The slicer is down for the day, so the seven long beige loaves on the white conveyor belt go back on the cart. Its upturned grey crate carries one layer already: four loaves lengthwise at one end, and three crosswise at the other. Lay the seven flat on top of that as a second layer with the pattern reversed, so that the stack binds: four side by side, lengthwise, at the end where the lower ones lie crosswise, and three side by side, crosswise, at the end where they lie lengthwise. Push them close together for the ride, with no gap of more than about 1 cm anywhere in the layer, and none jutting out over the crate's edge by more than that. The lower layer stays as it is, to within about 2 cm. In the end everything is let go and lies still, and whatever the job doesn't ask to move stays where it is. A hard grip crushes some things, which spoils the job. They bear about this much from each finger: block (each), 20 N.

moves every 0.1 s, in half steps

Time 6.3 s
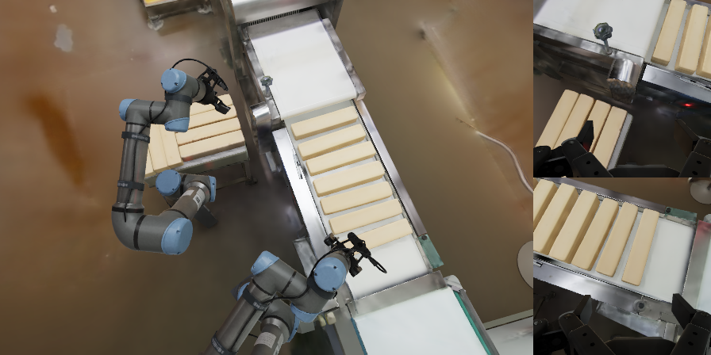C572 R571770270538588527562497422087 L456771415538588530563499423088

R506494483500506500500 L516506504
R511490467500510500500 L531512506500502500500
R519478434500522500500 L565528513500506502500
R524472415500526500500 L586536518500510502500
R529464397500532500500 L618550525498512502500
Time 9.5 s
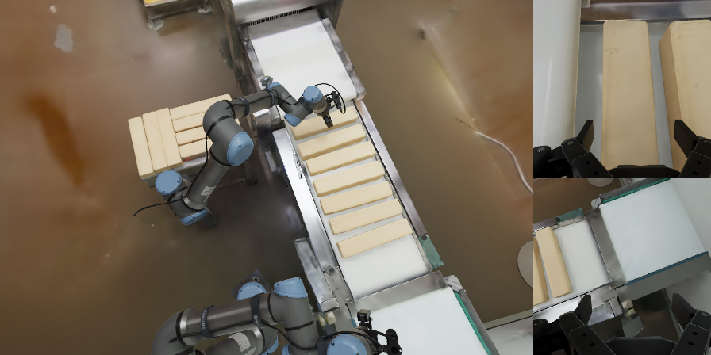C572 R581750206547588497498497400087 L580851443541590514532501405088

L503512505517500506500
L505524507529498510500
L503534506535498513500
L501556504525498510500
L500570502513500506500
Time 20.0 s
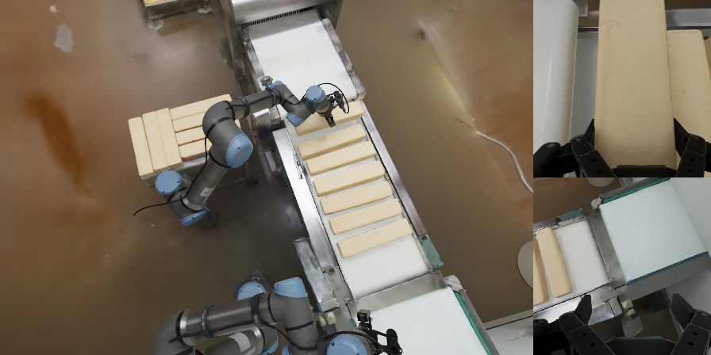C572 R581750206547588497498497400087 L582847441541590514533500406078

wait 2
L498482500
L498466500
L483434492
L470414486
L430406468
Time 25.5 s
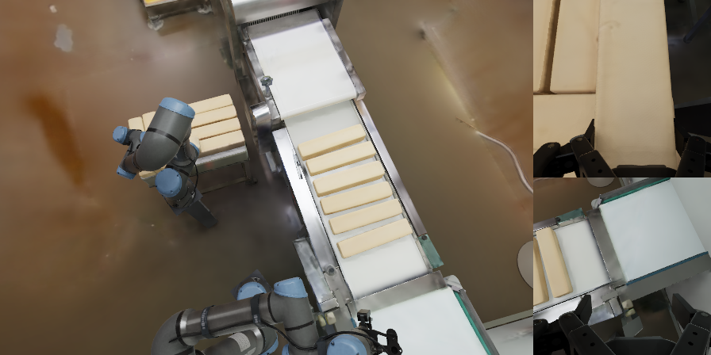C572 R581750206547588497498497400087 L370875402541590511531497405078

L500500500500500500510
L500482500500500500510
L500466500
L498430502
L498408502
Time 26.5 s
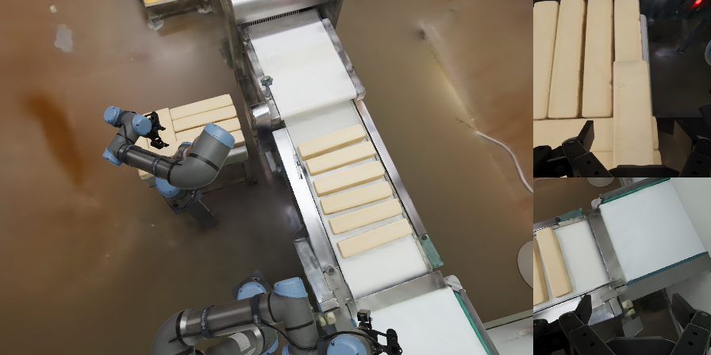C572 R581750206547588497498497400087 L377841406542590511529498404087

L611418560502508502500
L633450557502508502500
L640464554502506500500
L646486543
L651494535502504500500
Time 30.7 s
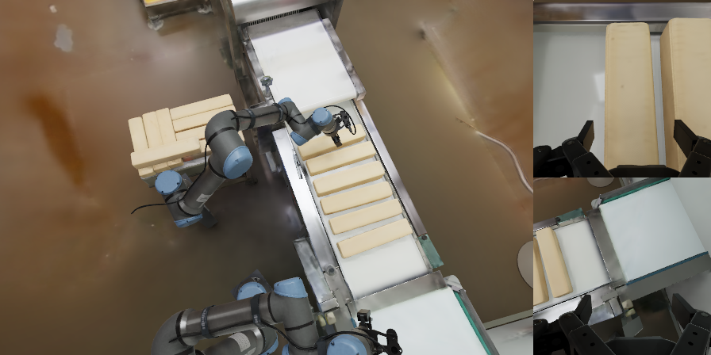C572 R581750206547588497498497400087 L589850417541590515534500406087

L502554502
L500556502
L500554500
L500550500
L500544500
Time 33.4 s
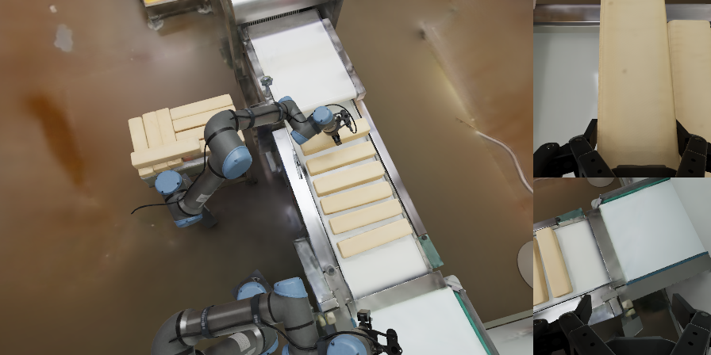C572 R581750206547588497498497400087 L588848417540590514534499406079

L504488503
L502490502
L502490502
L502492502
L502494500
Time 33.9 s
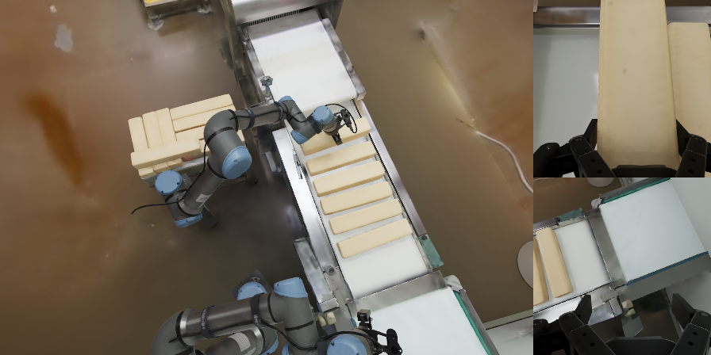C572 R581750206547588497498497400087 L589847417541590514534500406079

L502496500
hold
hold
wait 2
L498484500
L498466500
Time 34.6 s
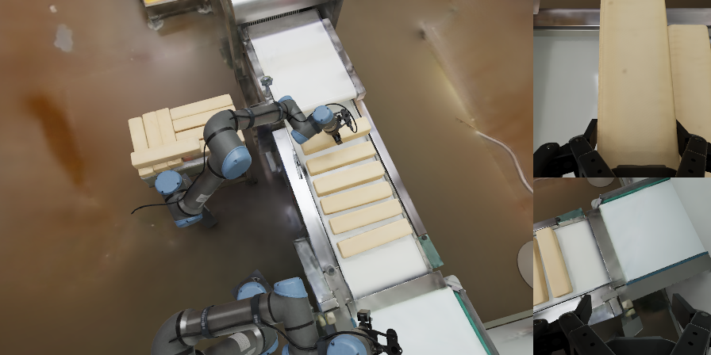C572 R581750206547588497498497400087 L589846417541590515534500406079

L482432501
L467412502
L425404504
L395414501
L362438503496500499500
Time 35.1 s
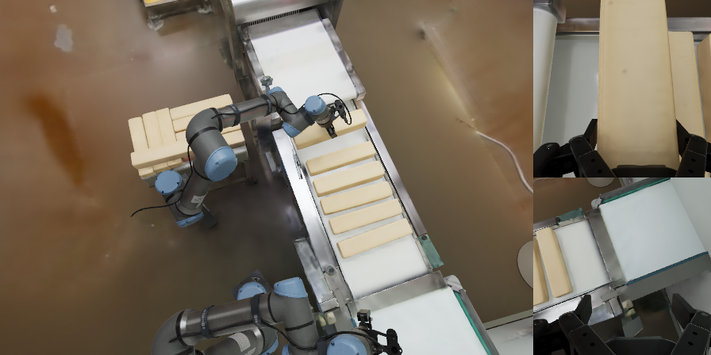C572 R581750206547588497498497400087 L575827417541590515534500406079

L354454504
L344480504496502499500
L344488504
L342498504
L342500504498502500500
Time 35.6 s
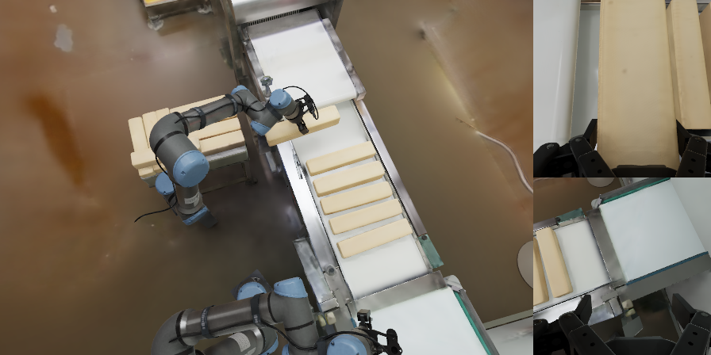C572 R581750206547588497498497400087 L541822418542590513533498406079

L342502504
L344502504
L342504504
L342504504
L342504502500502500500
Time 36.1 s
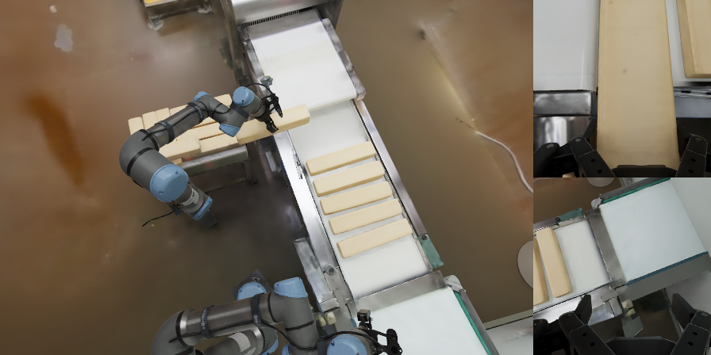C572 R581750206547588497498497400087 L505822419542590512532497405079

L342502502
L342504502
L342504504498502502500
L344504504
L344504504
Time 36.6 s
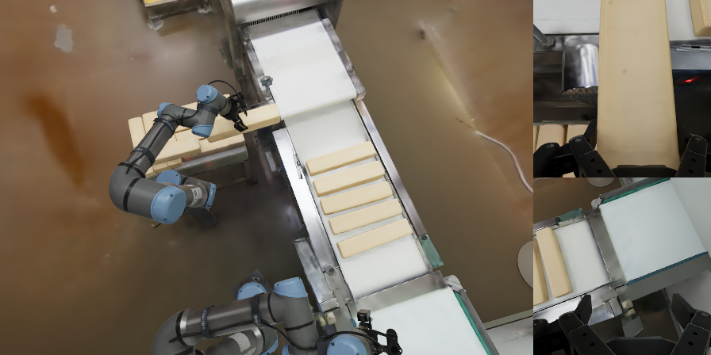C572 R581750206547588497498497400087 L473822420542590511531497405079

L344504504
L344504504
L344502504
L344504504
L344504504498502500500
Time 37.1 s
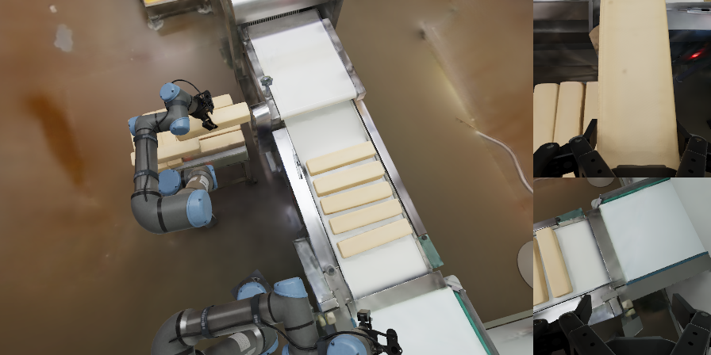C572 R581750206547588497498497400087 L438822422541590511531498405079

L346504507
L343500508
L343502508
L344506506
L346512507
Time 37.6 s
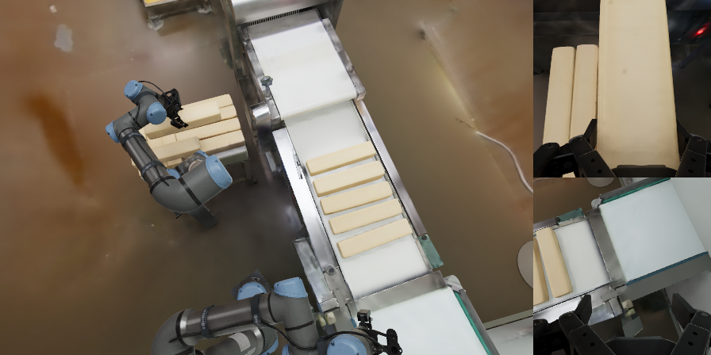C572 R581750206547588497498497400087 L403822423541590510530497405079

L348528507
L352544508
L368576508
L382598506500502498500
L415628502
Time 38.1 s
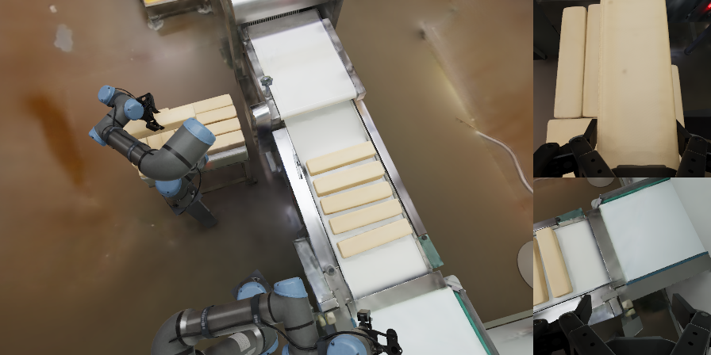C572 R581750206547588497498497400087 L369836425541590510529498404079

L437642501
L472648500
L488644498
L503620496
L503598496
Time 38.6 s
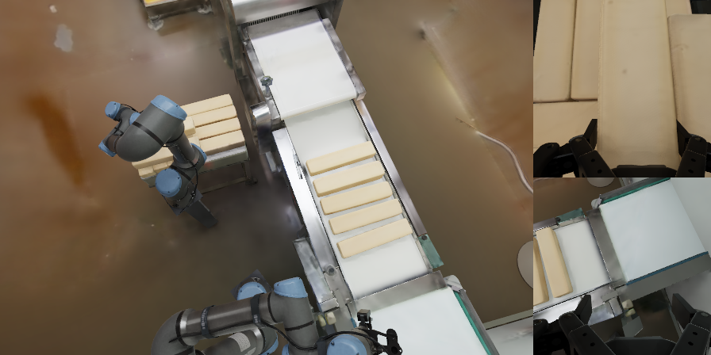C572 R581750206547588497498497400087 L363864426542590510529498404079

L502564498
L505550497
L505536497
L505534497
L504520499
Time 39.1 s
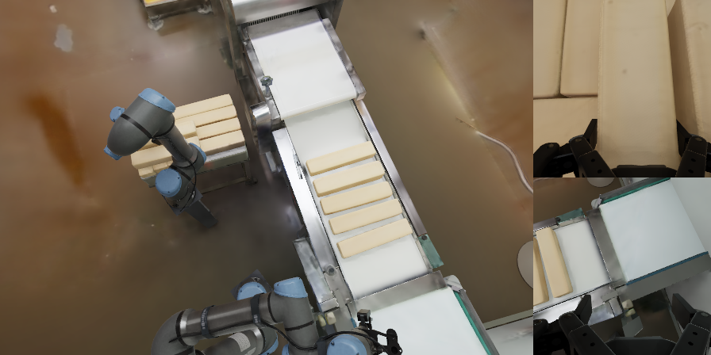C572 R581750206547588497498497400087 L363875426542590510529498404079

L505510497
L505504497
L505504497
L504502499
L505502497
L504502499
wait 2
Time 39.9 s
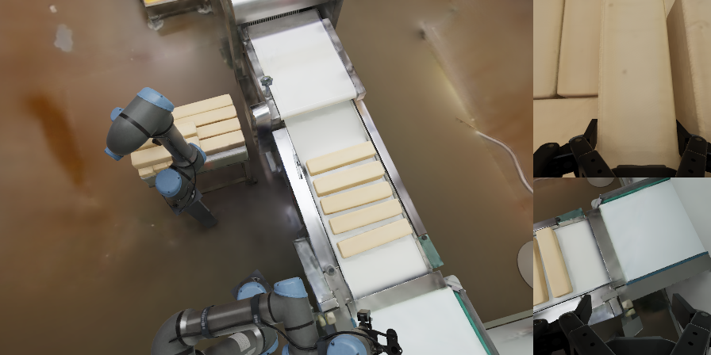C572 R581750206547588497498497400087 L363876425542590510529497404079

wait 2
L500498500496500499509
L500498500492500499509
L500490498477500495508
L500484498465500489500
L498478500454500485500
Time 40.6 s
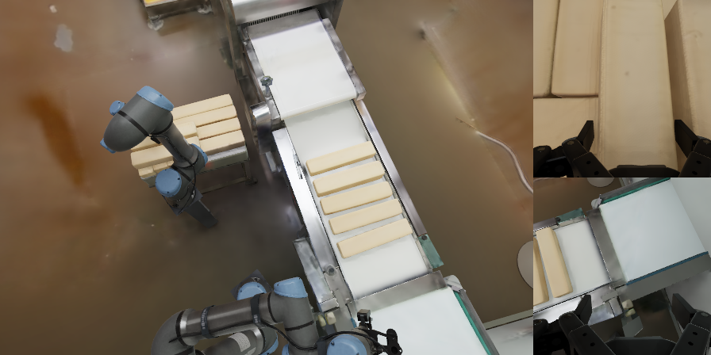C572 R581750206547588497498497400087 L363875425545589499529485406087

L500478500452500485500
L501482496459500488500
L504486488469500492500
L505494477486500496500
L508496471494500499500
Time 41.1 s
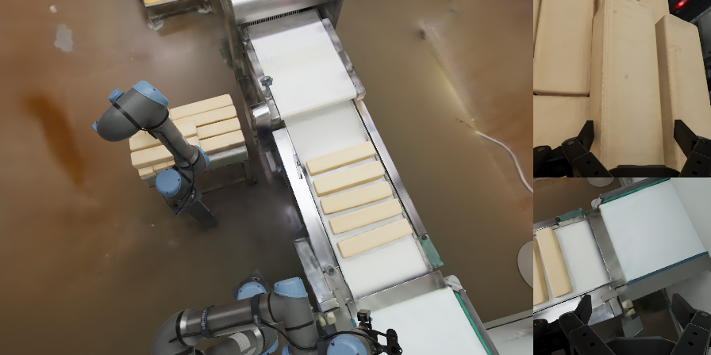C572 R581750206547588497498497400087 L364871423553581475527457414087

L508500469
L508498475
L504500486
L501500494
L500500500
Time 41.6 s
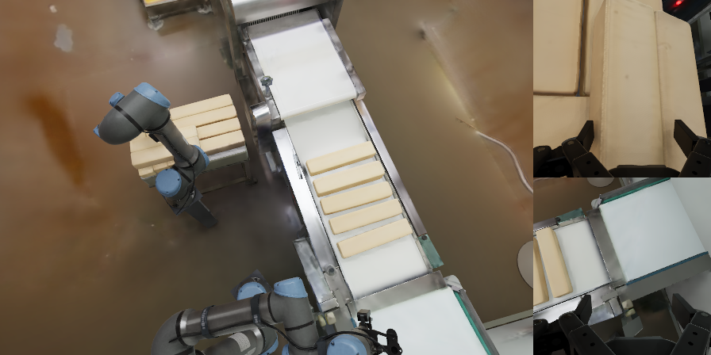C572 R581750206547588497498497400087 L365871419552581475527457414088

hold
L497496504
L497492508
L497474508
L499460504
L500424502
L502400502
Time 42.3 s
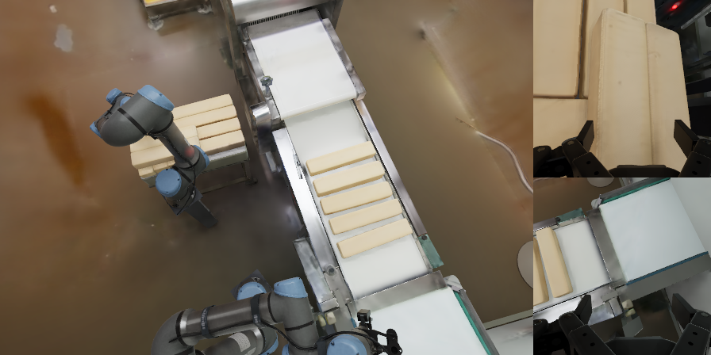C572 R581750206547588497498497400087 L365865420553581475526456414088

L520370505508500503500
L540360506514502504500
L578368507525502508500
L602384508531502508500
L634420507535502511500
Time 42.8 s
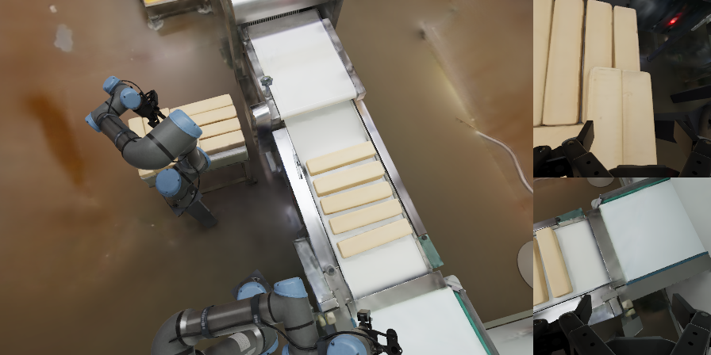C572 R581750206547588497498497400087 L376836421549586485527469409088

L647442506535502511500
L657472502533502509500
L658484500529502508500
L660496494523502505500
L661498492520502505500
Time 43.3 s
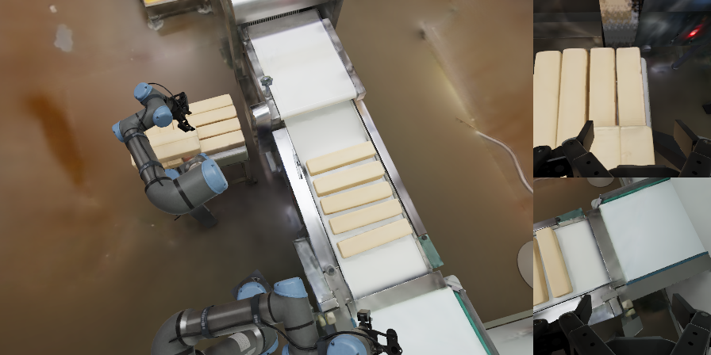C572 R581750206547588497498497400087 L414828421543590507527495404088

L661500488514500502500
L661500486508500503500
L662502482
L660502480
L661502478
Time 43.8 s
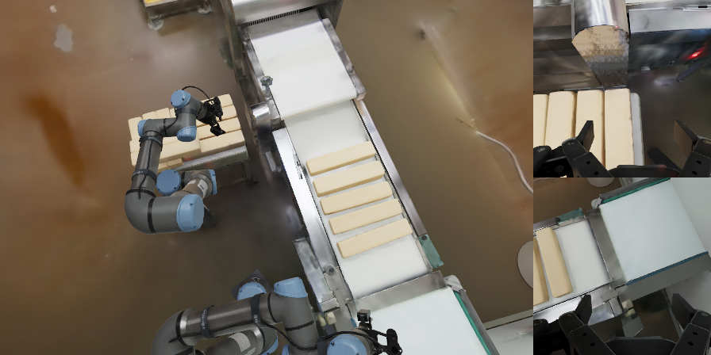C572 R581750206547588497498497400087 L450828418541590511527500404088

L659502478
L661500478500498500500
L659500476
L659498474
L659500474
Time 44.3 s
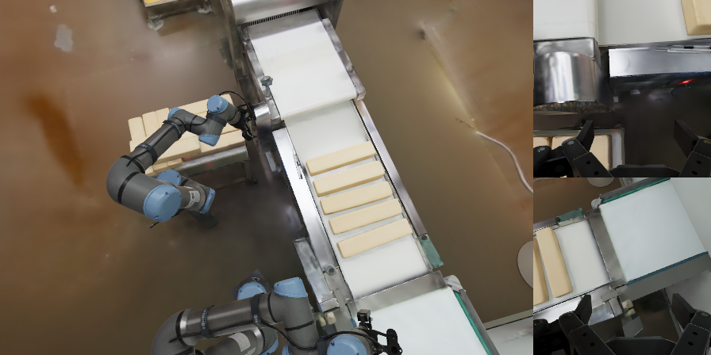C572 R581750206547588497498497400087 L483828413541590512528500404088

L659500474500498498500
L659500472
L657500471
L660500470
L657500471502498500500
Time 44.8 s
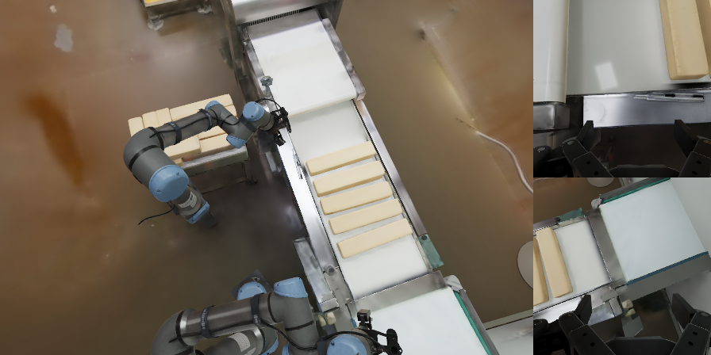C572 R581750206547588497498497400087 L522828406542590512529500404088

L660500470
L658502470
L660504470500498500500
L657508471
L657512471
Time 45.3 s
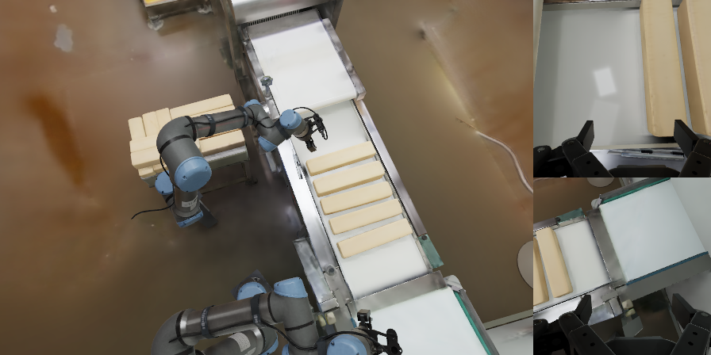C572 R581750206547588497498497400087 L558829400542590513530500405088

L655522471500498500500
L655528471
L651546475
L647558476
L614576482
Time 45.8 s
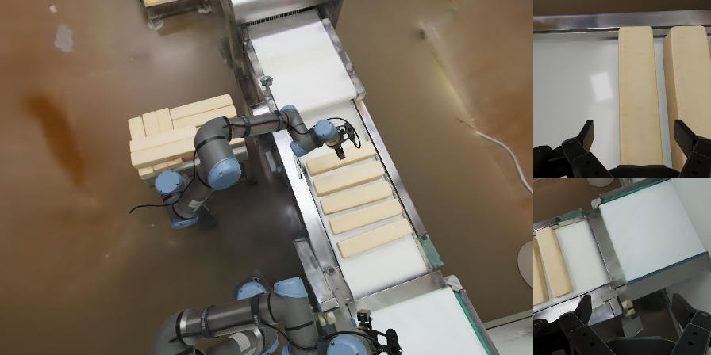C572 R581750206547588497498497400087 L591838394542590514531500405087

L585584488
L541574494500498500500
L523558497
L504528499
L500516500
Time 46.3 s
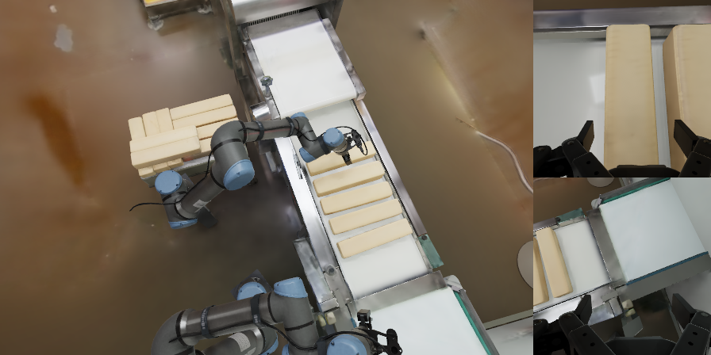C572 R581750206547588497498497400087 L600850393542590514532500405087

hold
hold
L500520500
L500536500
L500552502
L498554502
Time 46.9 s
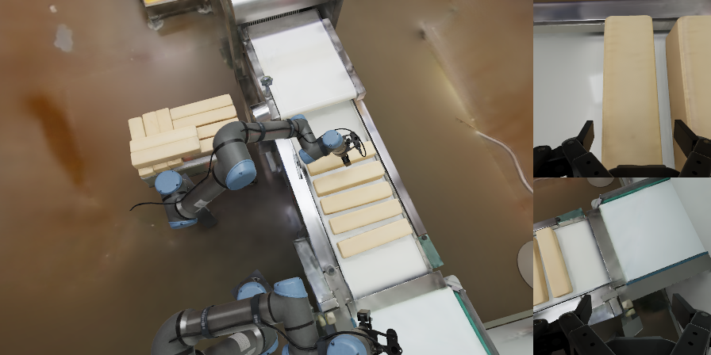C572 R581750206547588497498497400087 L600855393542590514532500405087

L498552502
L498548502
L500542502
L500540502
L500524500
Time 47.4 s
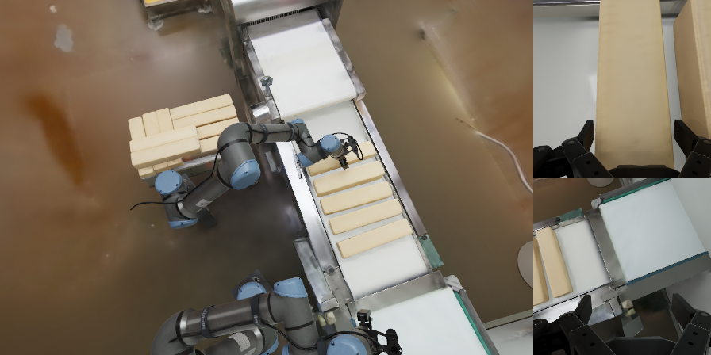C572 R581750206547588497498497400087 L600866393542590514532500405087

L498512500
hold
hold
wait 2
L500498502500500500493
L500498502500500500493
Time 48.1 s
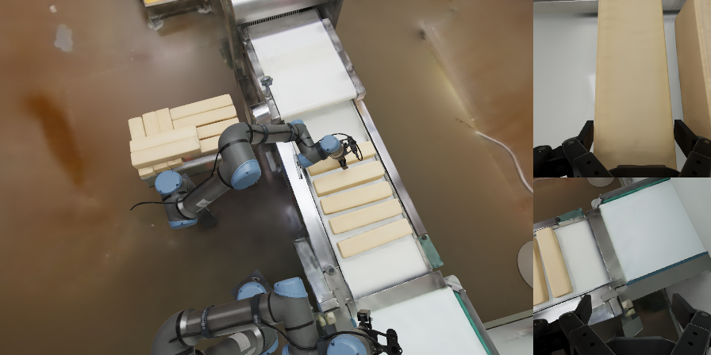C572 R581750206547588497498497400087 L599867393541590514532500405084

L500498502500500500493
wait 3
L502488500
L502478500
L502456500
L504438501
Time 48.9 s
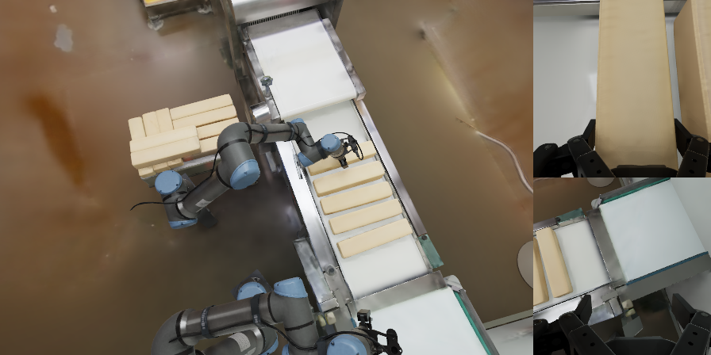C572 R581750206547588497498497400087 L599863393541590514532500405081

L504416501
L504408501
L502418500
L502438500
L502466500
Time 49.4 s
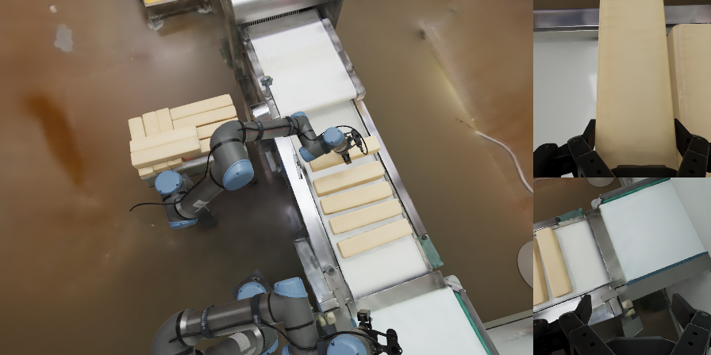C572 R581750206547588497498497400087 L599849393541590514532500405081

L504480501
L504492501
L504492501
L502494500
hold
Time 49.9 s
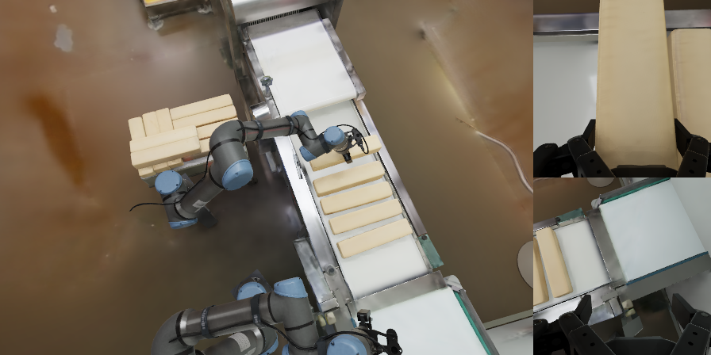C572 R581750206547588497498497400087 L600847393541590514532500405081

hold
hold
hold
L498482500
L496464501
L475434505
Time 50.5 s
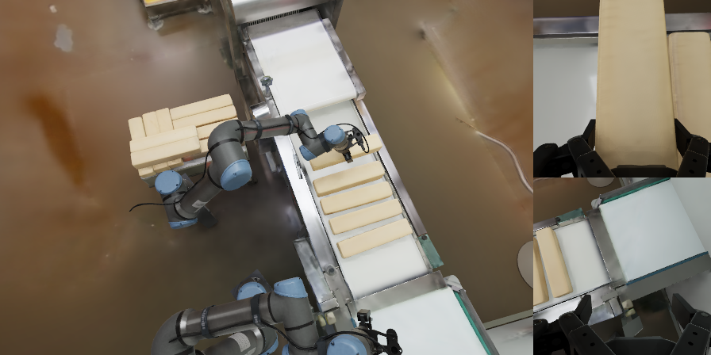C572 R581750206547588497498497400087 L599843393541590514532500405081

L456416510
L411412518498500500500
L384422522
L355442528496502499500
L352454530
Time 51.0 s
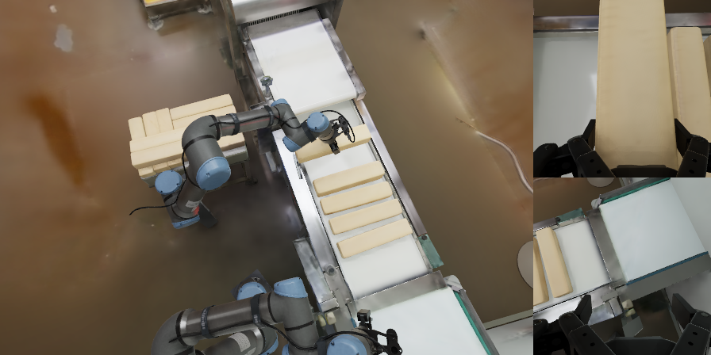C572 R581750206547588497498497400087 L580827397542590513531499405081

L346472531
L346480531
L342490530498502500500
L342494530
L342498530
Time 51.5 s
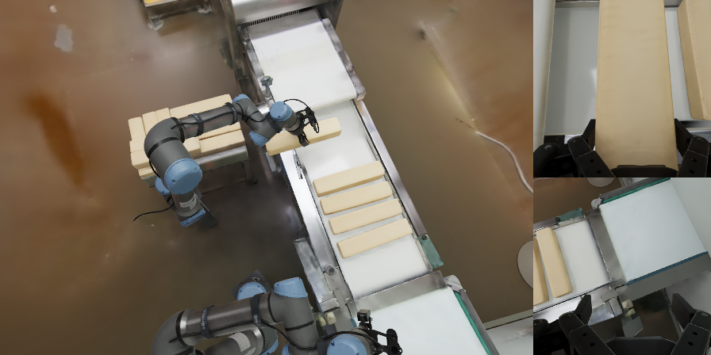C572 R581750206547588497498497400087 L542822404542590511530498405081

L344500531
L344502531
L344502531
L342502530
L342502530
